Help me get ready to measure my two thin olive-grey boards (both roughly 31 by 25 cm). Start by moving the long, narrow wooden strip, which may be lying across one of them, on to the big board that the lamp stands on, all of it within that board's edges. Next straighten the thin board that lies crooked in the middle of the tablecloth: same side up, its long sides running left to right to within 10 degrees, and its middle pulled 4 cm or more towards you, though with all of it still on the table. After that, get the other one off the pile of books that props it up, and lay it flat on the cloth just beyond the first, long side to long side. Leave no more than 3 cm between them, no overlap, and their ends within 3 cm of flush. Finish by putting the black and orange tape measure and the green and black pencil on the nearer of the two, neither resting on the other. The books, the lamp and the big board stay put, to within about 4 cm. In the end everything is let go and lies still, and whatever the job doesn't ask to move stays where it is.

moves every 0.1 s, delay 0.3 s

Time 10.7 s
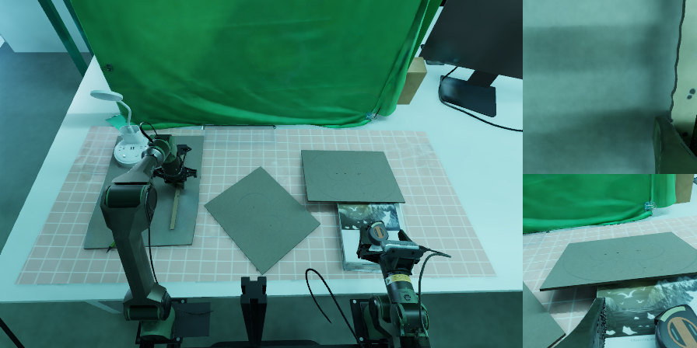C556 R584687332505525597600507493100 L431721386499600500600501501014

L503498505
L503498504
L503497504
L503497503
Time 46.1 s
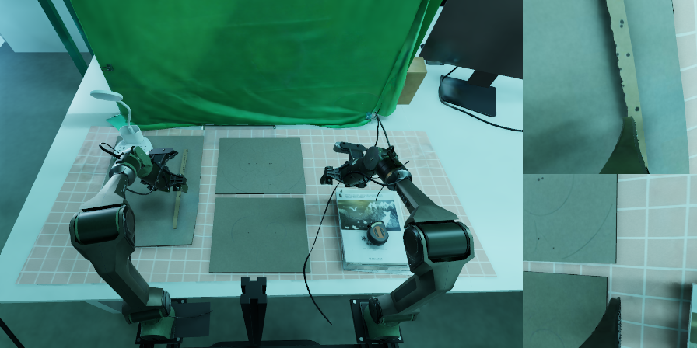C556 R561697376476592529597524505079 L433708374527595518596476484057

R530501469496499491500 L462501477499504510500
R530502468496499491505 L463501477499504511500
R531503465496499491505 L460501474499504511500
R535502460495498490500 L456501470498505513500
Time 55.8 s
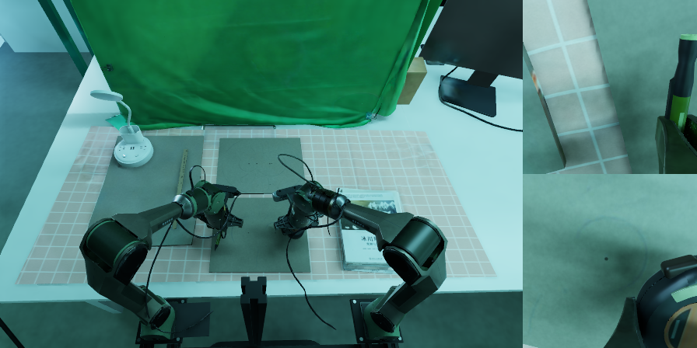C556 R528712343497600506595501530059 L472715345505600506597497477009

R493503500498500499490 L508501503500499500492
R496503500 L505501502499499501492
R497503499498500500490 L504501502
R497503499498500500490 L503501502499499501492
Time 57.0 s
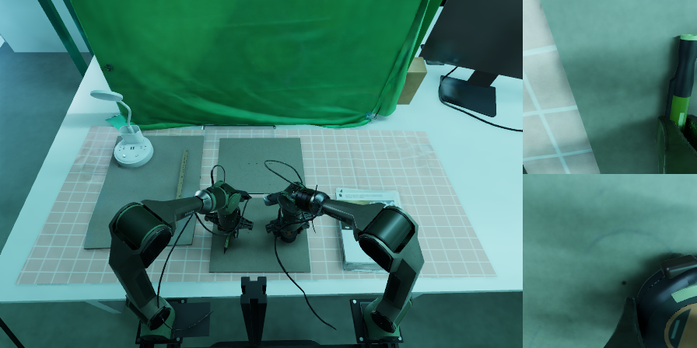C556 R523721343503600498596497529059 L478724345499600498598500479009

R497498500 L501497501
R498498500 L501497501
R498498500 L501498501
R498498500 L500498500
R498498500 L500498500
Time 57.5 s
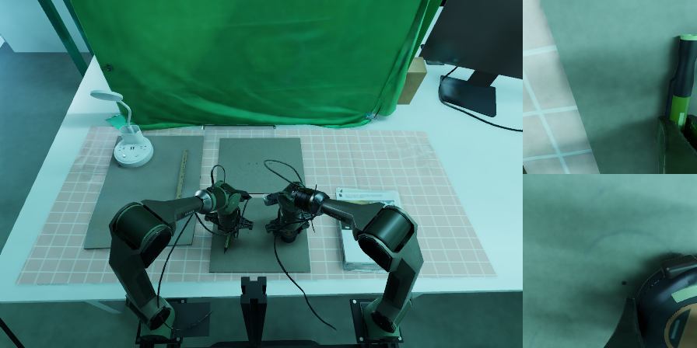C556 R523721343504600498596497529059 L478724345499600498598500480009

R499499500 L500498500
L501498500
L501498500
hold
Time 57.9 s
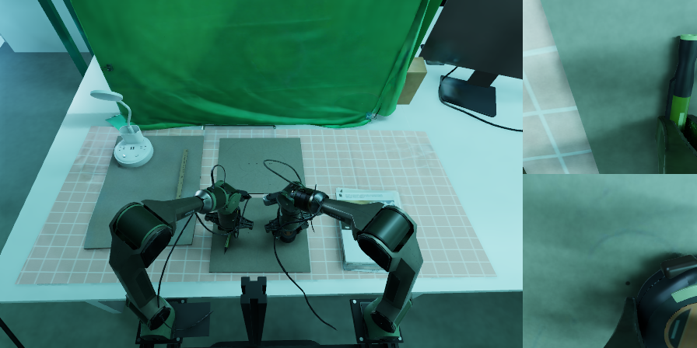C556 R523721343503600498596498529059 L478724345499600498598500480009

hold
hold
R501499500501500500526 L500499501500500500526
R501499500501500500526 L500499501500500500526
R501500500500501500521 L500499501500500500519
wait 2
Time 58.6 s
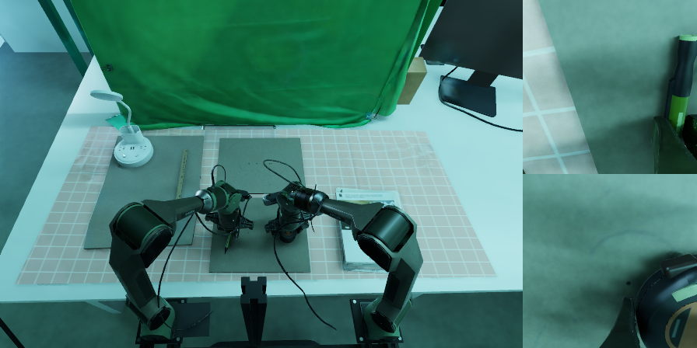C556 R523721343503600498596498529072 L478723345500600498598500480024

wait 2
R500487499 L499486499
R500473499501500501500 L499473499
R507458499502500502500 L491457499502500499500
R516449498503500502500 L484449497503500499500
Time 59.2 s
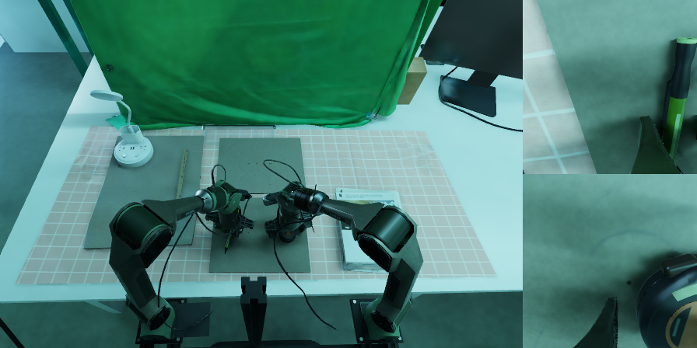C556 R523721343503600498596498529084 L478723345500600499598500480034

R531453497505500502500 L469452496506500498500
R544459497508500503500 L457458496509500498500
R553465497509499503500 L449464495511501497500
R557469496509499503500 L447468493511501498500
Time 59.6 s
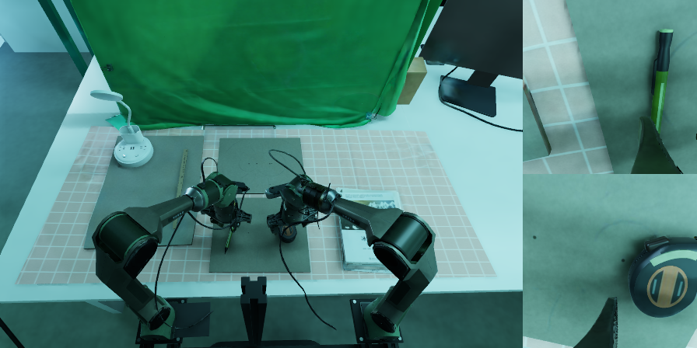C556 R524707343499600502596501529084 L476709345501600502598499480034

R552473497509499503500 L451472493510502498500
R547476497508499502500 L455475493509502498500
R530486497504499501500 L472486494505502499500
R516494497 L487495495
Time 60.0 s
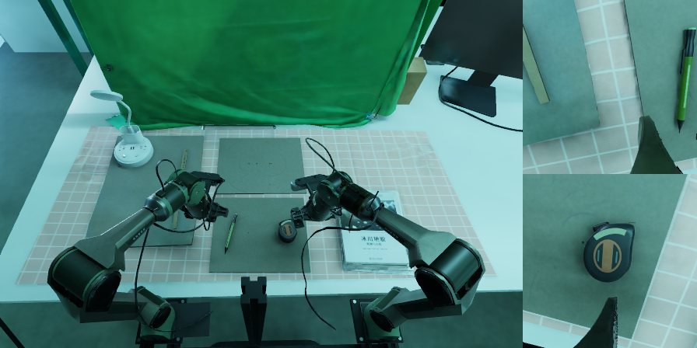C556 R539694343492599513596504528084 L461695345506599515598497481034

R506500497 L498502496
R503502497 L501504497
R503502497 L501504497
R503502498 L501504497
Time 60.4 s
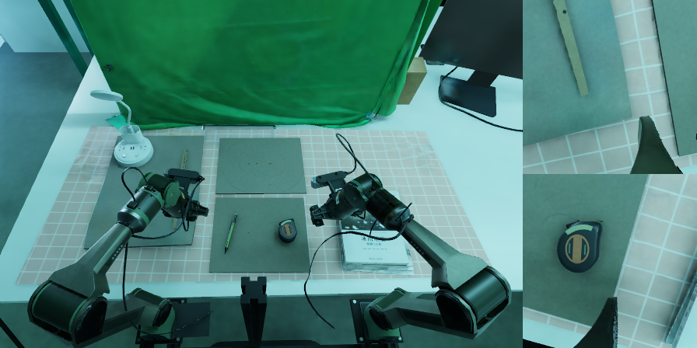C556 R549689343490598520596504529084 L451689344506597522598499480034

R502502498 L501503497
R501501499 L501501499
hold
hold
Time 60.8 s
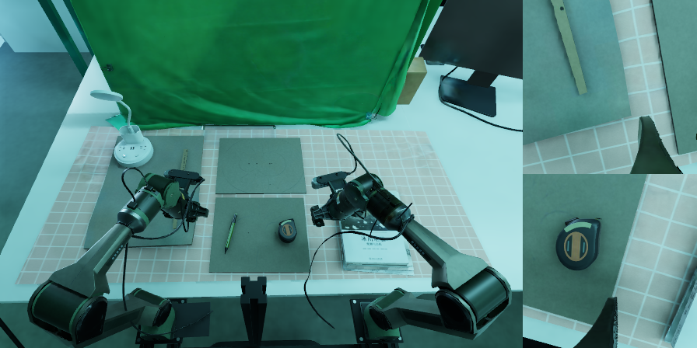C556 R549689342490598519596504529084 L451690343506598521598498479034

hold
hold
hold
hold
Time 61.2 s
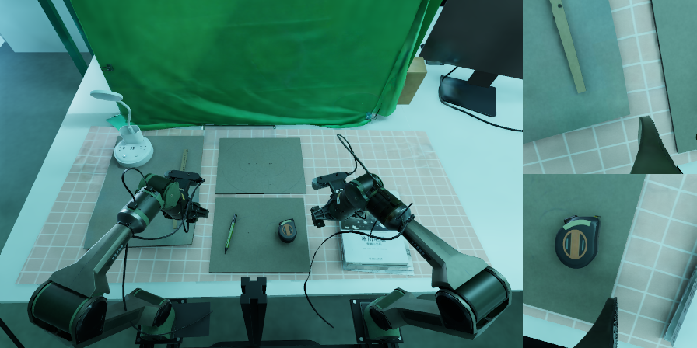C556 R549689342491598518596504529084 L451690343507598521598498479034

hold
hold
hold
hold
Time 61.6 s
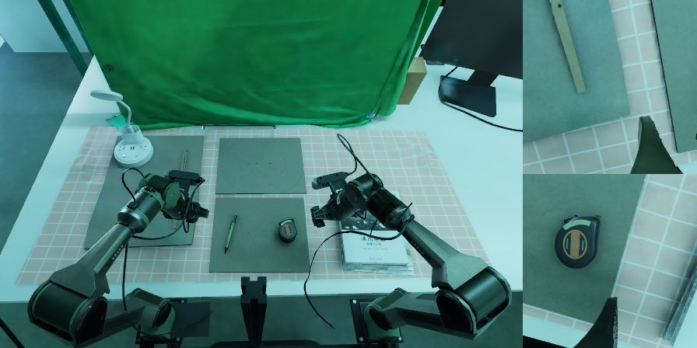C556 R549689342491598518596504529084 L451690343507598521598498479034

hold
hold
hold
hold
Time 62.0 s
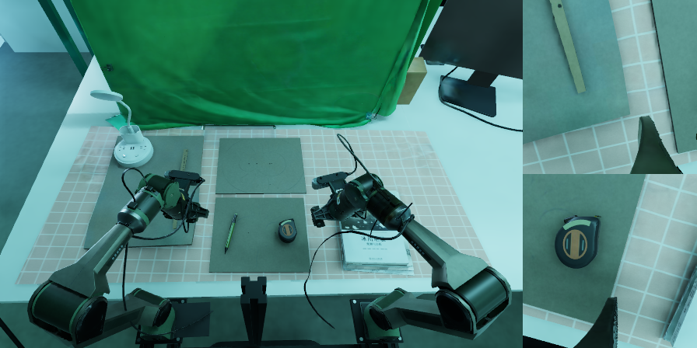C556 R549689342491598518596504529084 L451690343507598521598498479034

done
